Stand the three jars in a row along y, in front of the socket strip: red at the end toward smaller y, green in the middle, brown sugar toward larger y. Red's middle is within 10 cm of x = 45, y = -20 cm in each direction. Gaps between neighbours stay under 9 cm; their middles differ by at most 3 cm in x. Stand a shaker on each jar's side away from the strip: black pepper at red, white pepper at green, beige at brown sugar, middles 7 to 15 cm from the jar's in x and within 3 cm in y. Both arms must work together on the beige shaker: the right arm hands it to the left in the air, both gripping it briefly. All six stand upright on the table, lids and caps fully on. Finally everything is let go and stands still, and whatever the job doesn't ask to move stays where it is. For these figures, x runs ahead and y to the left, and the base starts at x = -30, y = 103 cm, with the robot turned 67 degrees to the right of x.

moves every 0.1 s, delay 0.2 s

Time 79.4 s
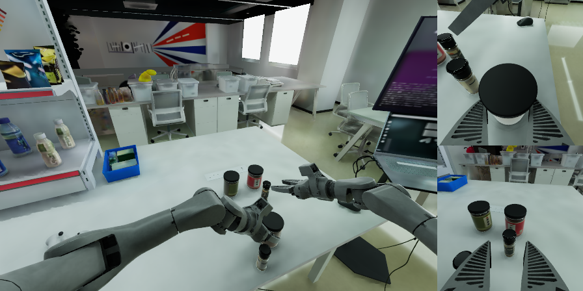C530 R572642410455555570584500555069e612588267 L554664365556574536554500416087e432582302 E500530

L502500498499500500469
L500493498
L500486499
L500484500
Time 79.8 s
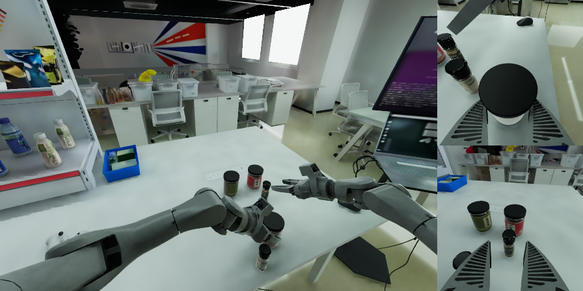C530 R572642410455555570584500554069e612588267 L555664365556574536554500416087e433582302 E500530

L500490501
L500492500
L500491500
L501491501
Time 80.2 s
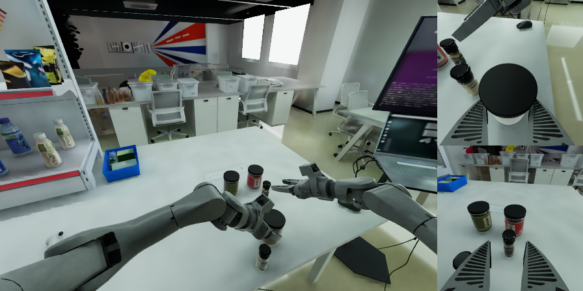C530 R572642410455555570584500554069e612588267 L555659365556574536554499416087e432581302 E500530

L500492501
L501492500
L501492500
L501493500
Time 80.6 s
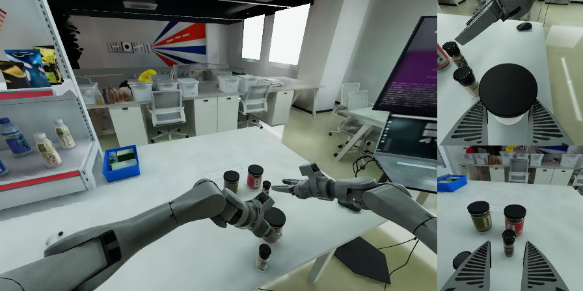C530 R572642410455555570584500554069e612588267 L555657365556574536554499416087e432581302 E500530

L501494500
L500496500
L501497500
L500498501
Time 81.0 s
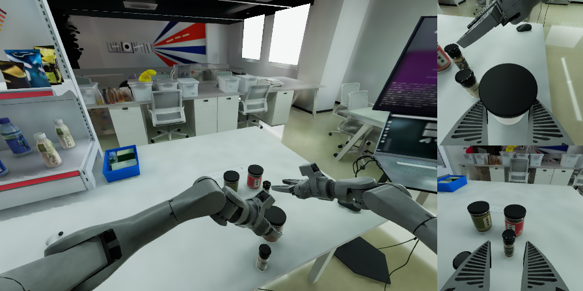C530 R572642410455555570584500554069e612588267 L555655365556574536554499416087e432580303 E500530

hold
hold
hold
hold
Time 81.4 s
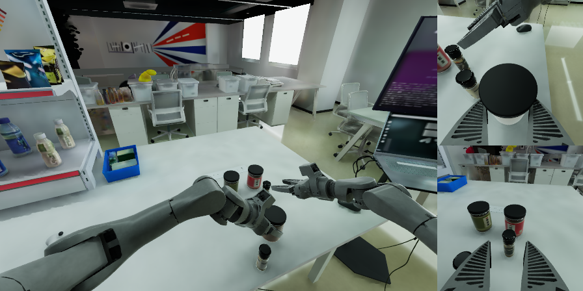C530 R572642410455555570584500554069e612588267 L555654365556574536554500416087e432580303 E500530

hold
L488500509
L476500518500499500490
L481499517
L481499518501498500490
L476499521501498500490
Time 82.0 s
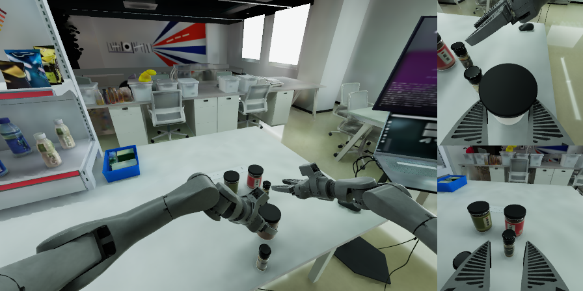C530 R572642410455555570584500554069e612588267 L550655368556575535555499416087e428578303 E500530

L469498528502497500490
L481498519
L480499519501498500490
L475498521501498500490
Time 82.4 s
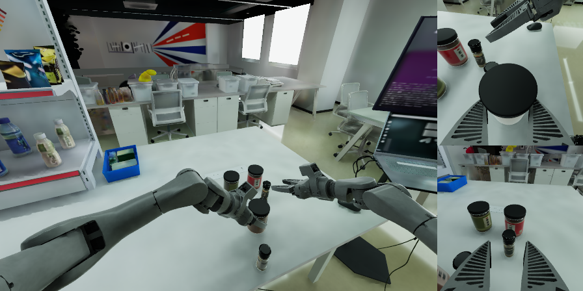C530 R572642410455555570584500554069e612588267 L541655375555575537557499418087e423575303 E500530

L468498527502497500490
L481498518
L480499519501498500490
L476498522
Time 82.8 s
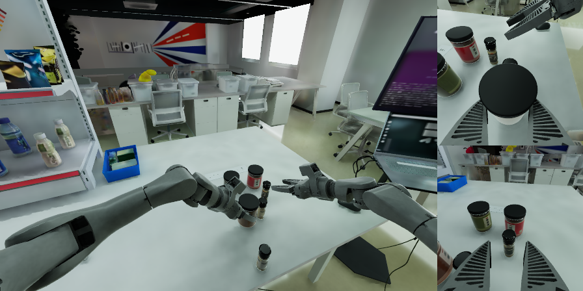C530 R572642410455555570584500554069e612588267 L532655381554575539559499419087e419572303 E500530

L468498527501497501490
L480499518
L481499517
L476498521501499500490
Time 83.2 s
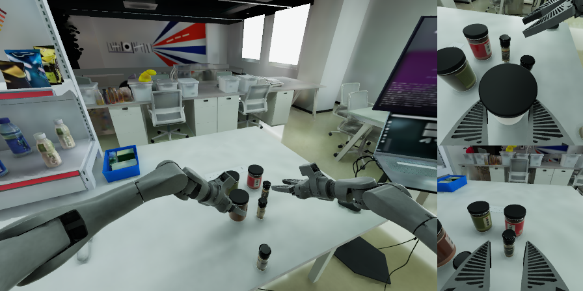C530 R572642410455555570584500554069e612588267 L522655389553575540561499421087e415569303 E500530

L468499527502497500490e493496497
L481498517e496500497
L482502514
L476503518500499500490
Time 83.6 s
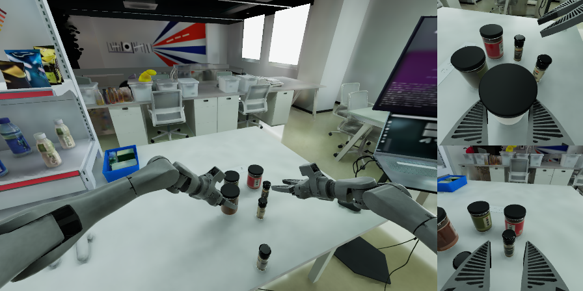C530 R572642410455555570584500554069e612588267 L513654397552574542563500422087e413566303 E500530

L467500526501497501490
L481499517
R497500492500498500500 L481501516
R493500483500497500500 L476502520501499500490
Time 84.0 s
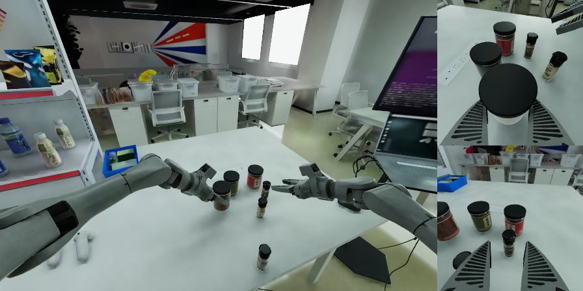C530 R572642410455555570584500554069e612588267 L505655402552575542564499423087e412564303 E500530

R490500479500496500500 L469502526501497500490
R494502486500497499500 L481501516
R492501481500496500500 L482504516
R487499473500494500500 L479507518501499501490
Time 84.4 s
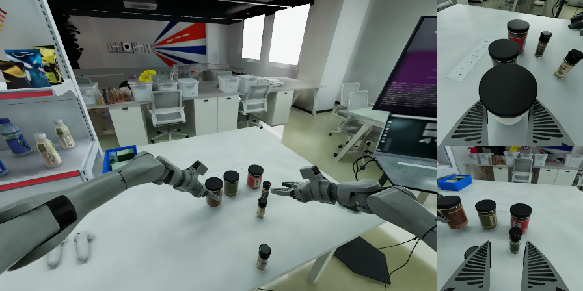C530 R570642405453555568582500557069e614587263 L496656409551575543566498425087e412562305 E500530

R487502469499494500500 L475508521e506502503
R491503479499496500500 L486504513e505504501
R493503483500497500500 L495508505
R492500484500497500500 L499510502
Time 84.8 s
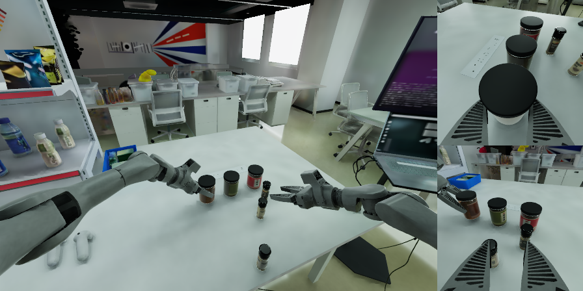C530 R566642396448556565578500562069e618585257 L486658417549575545568500426087e414561306 E500530

R492501484500497500500 L498509502
R494501487500497500500 L498507502
R495501490 L498506502501500500490
R496499492 L499504502
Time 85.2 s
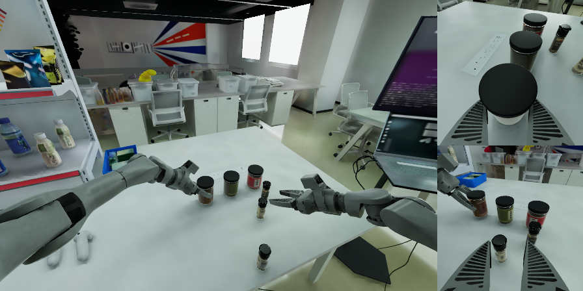C530 R564642390446556563576500565069e619584253 L485661418549575545568499426087e415562307 E500530

R497499494500498500500 L499504501
R497500494 L499504501
R498500494e499502496 L499505501
R497500494501499500500e498503495 L500505500
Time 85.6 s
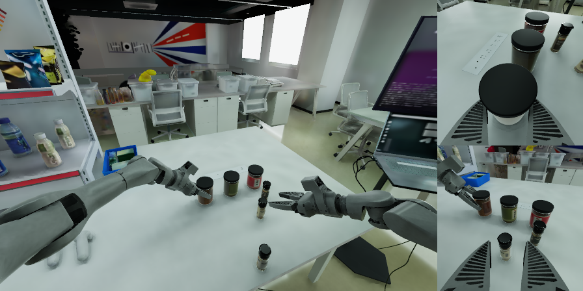C530 R562642387445556561574500567069e620583251 L484663418549574545568499427087e416563307 E500530

R496503493 L500504500
R498501497 L500502500500500500531
R499500500 L500502500500500500531
L500501500500500500526
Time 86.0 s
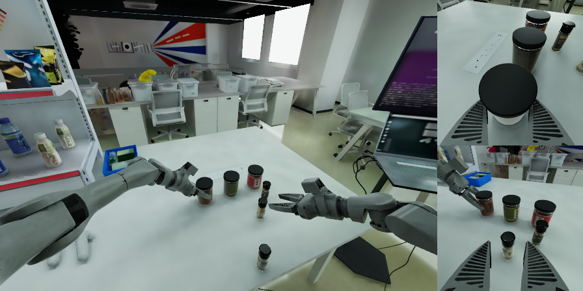C530 R562642385444556561574500567069e620583249 L484664419549574545568499427087e417563307 E500530

L500501499500501501505
hold
hold
hold
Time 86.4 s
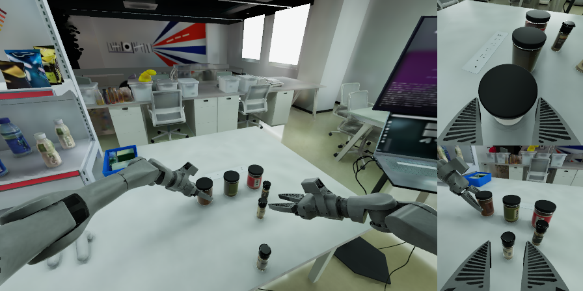C530 R561642385444556561574500568069e620583249 L484664419549574545568499427115e417563307 E500530

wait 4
R496510504 L495492496
R491519509 L491484492
R488522515 L486478489
R486522519 L484476486
R489514515 L487483489
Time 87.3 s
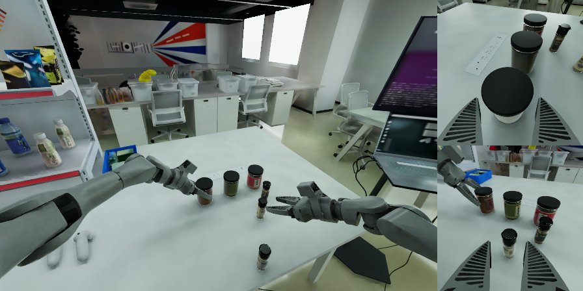C530 R559649386444557561573499568069e617586251 L482659417549574545567500426115e413562305 E500530

R490512514 L486483488
R490519513500499501500 L484476485
R492512510 L487483490
R495505510 L489487491
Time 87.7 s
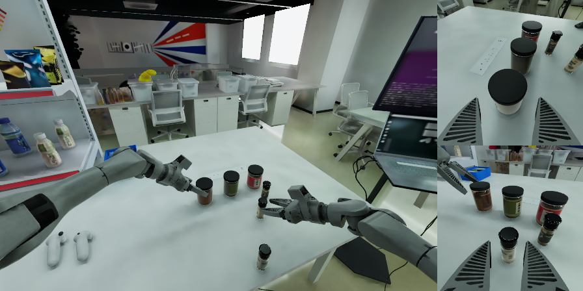C530 R554657391444556561573500568069e611592256 L478650413550574545567500426115e405559301 E500530

R495508508 L489483489e486497487
R496506504500501500460 L491489492e490500490
R499500502500501500460 L496502494
R500499501500500500465 L499503497
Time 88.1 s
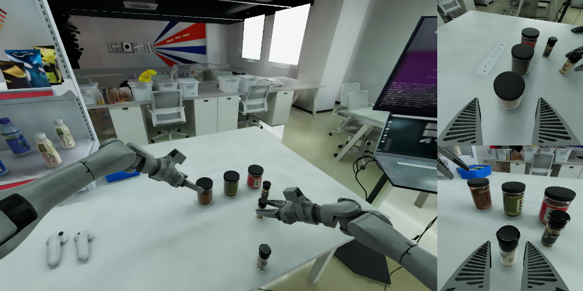C530 R552662394443556560573500568059e607594260 L474642410550574545568500426115e399556297 E500530

R500500500500500500477 L499501498
R500500500500500500477 L499501499
R500500500500500500477 L499501499
R500486500
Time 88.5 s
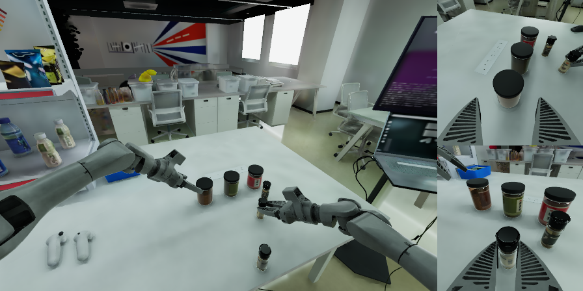C530 R552661395443556561573500568039e607594260 L473642409549574545568500426115e399556296 E500530

R500475500
R501471501
R501484499
R501487500
R501486500
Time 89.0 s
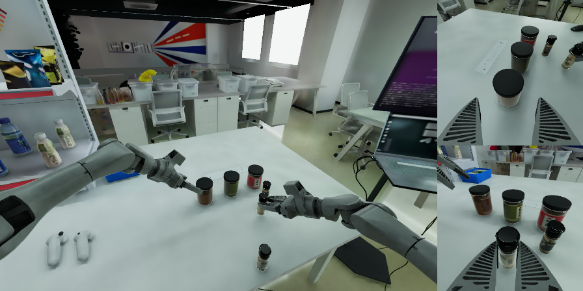C530 R552654395443556560573500569039e609592260 L473643408549575545568500426115e399557296 E500530

R501485501
R501488500
R501490500
R501491500e499501499
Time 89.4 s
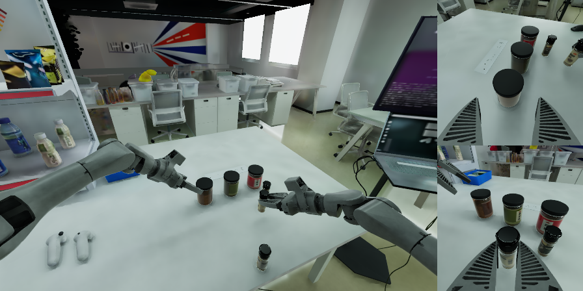C530 R552649395443556560573500569039e611591260 L473643408549575545568500426115e399557296 E500530

R501492501e498502499
R498494499
R499493499
R500493500
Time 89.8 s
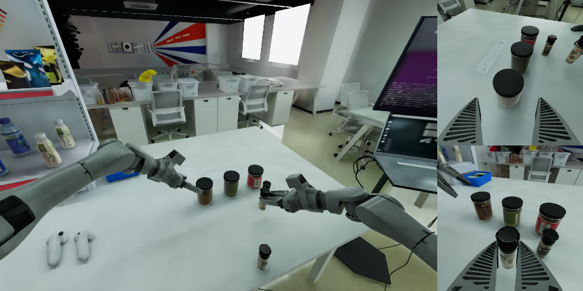C529 R552646395443556561573500568039e611590260 L473643408549575545568500426115e399557296 E500530

R501495500
R500497501
R500498501
R500498500
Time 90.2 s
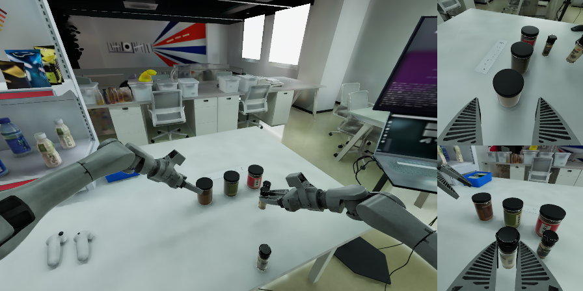C529 R552645395443556560573500569039e612590260 L473643409549575545568500426115e399557296 E500530

R500498500
R500498500
hold
hold
hold
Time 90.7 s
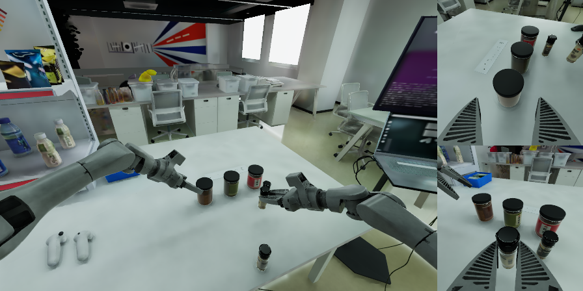C529 R552644395443556561573500568039e612590260 L473643409549575545568500426115e398557295 E500530

L510497492503499497495
L521495484506499494495
R495500500 L529500474506500492487
R489501501 L530501473506500492490
R486501500 L527502475506500493500
R483501500 L528503475506500492490
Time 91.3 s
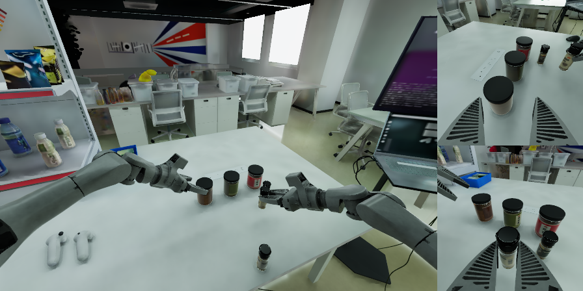C530 R551644395444556561573500568039e611590260 L481640403554566552569501428102e395562288 E500530

R480502500 L530505474507500491490
R480502500500498500490 L528506475506500492500
R478501501 L526510476506500493491
R477501502 L527512478507500493491e506527477
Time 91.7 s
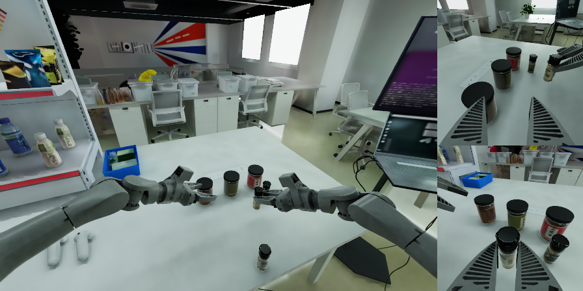C529 R544645394443556560573500568039e609592261 L492640394560555558570500428089e393569278 E500530

R477501501 L527513477506500493500e509528478
R477501501501498499490 L529516481505500492493
R475501500 L531518486505500493493
R478500501 L528517489504499494500
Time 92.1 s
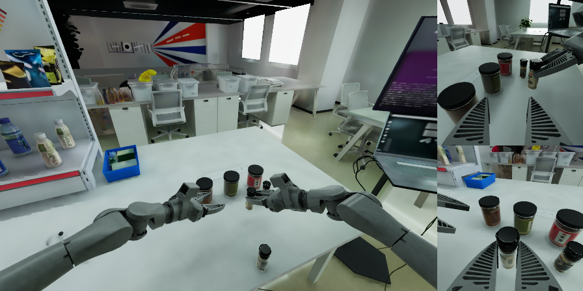C529 R536646395442556560572501569039e606594263 L502645386564543563570501429077e395578270 E500530

R478501501 L528513502503499495500
R478501501 L528512513502500497500
R479500501500498500490 L526507517502500498500
R486499501 L517500512
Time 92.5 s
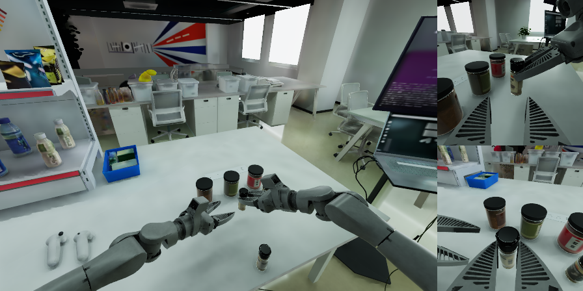C529 R529647395442556559572500570039e603596264 L511652383566537566571500429072e401587268 E500530

R495500502e494503501 L514499511
R499502500 L513501512
L513501511
L512499510
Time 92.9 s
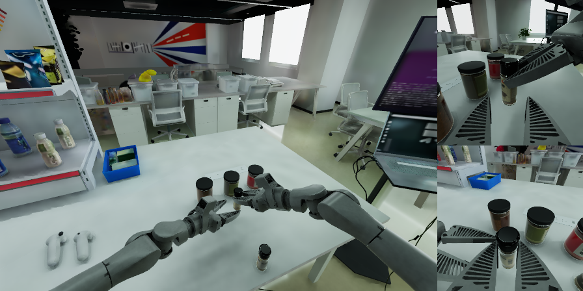C529 R523646395441556558570500571039e600597266 L518655389566535566571499430072e408591273 E500530

L510499508
L508498506
L507498505
L507498504e508504501
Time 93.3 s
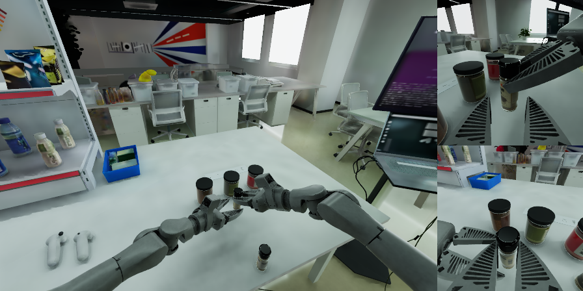C529 R523646395441556558570500571039e599598266 L521657392566535566571499430072e413592276 E500530

L507499504e508504501
L507502503
L506502502
L504498501501501500460
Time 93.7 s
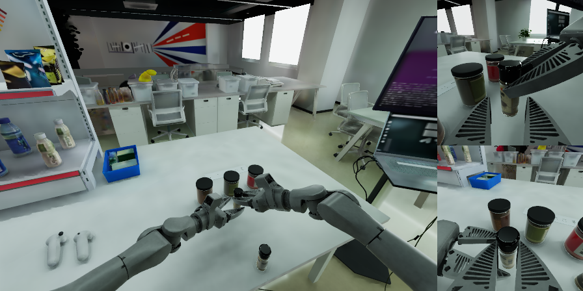C529 R523647395441556558570500571039e599598266 L523657394566535567571499430072e415593277 E500530

L503498500501501500460
L502497501501501499464
L502497501501500499479
L502497501501500500479
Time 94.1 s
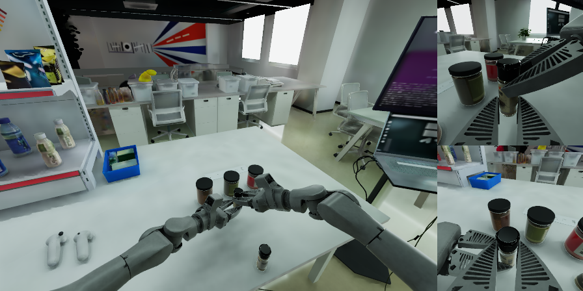C529 R523647395441556558570500571039e599598266 L524658394567535566571499429037e416593278 E500530

L501498501501500500479
L501498500
L501498500
L501498500
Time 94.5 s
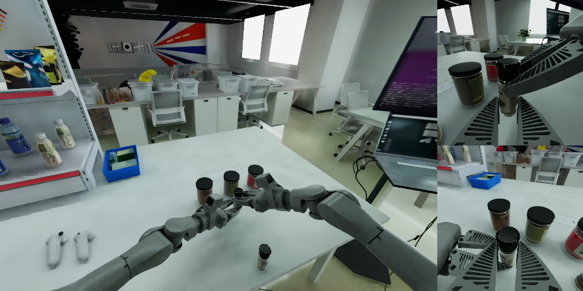C529 R523647395441556558570500571039e599598266 L524658395566534566571500429037e416593278 E500530

L501498500
L501498500
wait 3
R500500500500500500524
R500500500500500500524
R500500500500500500519
L498504500
L499504500
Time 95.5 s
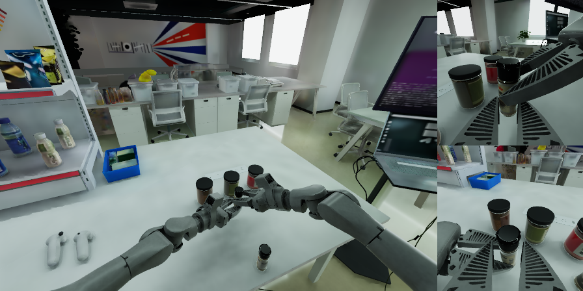C529 R523647395441556558570500571059e599598266 L525656395567533567571500429037e416593278 E500530

L499503500
L499502500
R506489492 L499502500
R513478485
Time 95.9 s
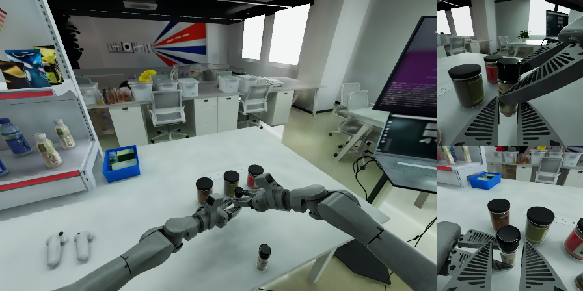C529 R523647395441556558570500571061e600597265 L525657395567533567571500429037e416593278 E500530

R509483488
R510490482
R514485476500499500500
R517486470
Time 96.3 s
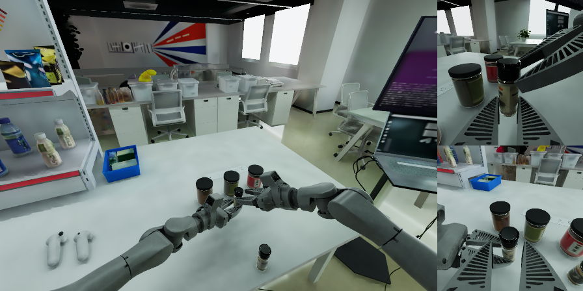C529 R527640391441556559571500571061e604596262 L524657395567534566571500429037e416593278 E500530

R509494479
R508501475499498500500 L490502500500497500490
R512498470500497500500 L481504500500494500490
R513500464500497500500 L476505499499493500490
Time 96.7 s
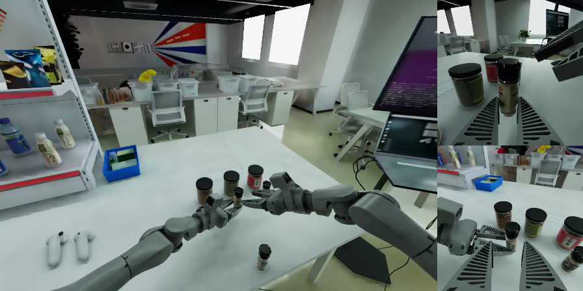C529 R533635382441556558570500571061e611592254 L524657395566534567571500430037e416593277 E500530

R506503474 L486503498499495499490
R505507473498498500500 L481505499500494499490
R509503469499497500500 L471507500500491499490
R511507463500497500500 L466508499500489499490
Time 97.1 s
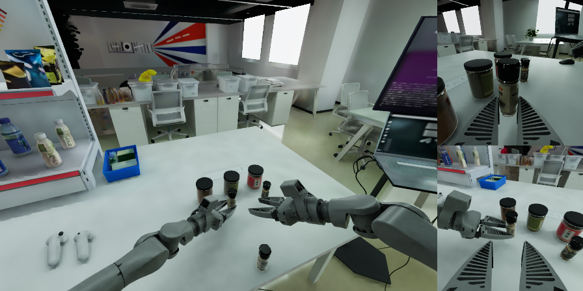C529 R538635372440556557568499573061e616588244 L516659395560534572576500436037e414594273 E500530

R505508473e502495474 L479506498500493499490
R505509472499498500506e500496475 L482508498500494499490
R509504469500497501506 L475511500500492499490
R510508462499497501500 L471516499500491500490
